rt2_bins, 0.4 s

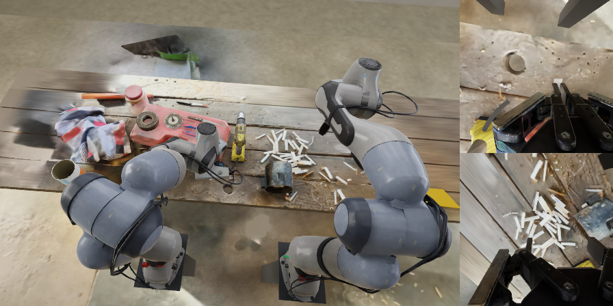R 501 -346 338, -1 1 -100, -83 56 1, 78. L 325 130 128, -13 0 -99, -18 98 2, 8. Camera -96 30 1200, 46 2 -89, 8 -100 2

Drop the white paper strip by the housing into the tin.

0 128 128 128 128 128 128 28 148 170 137 128 127 143 255
